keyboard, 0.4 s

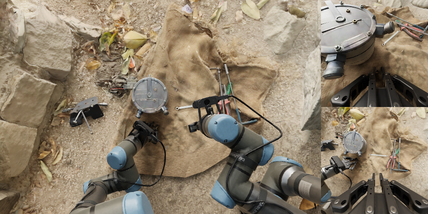R 157 1139 71, -4 99 14, 97 0 26, 17. L -31 1414 73, 46 76 46, 78 -11 -61, 20. Camera 1439, 0 99 11, 100 0 0

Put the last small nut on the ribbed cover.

R> x1 L> d1 f1 w1
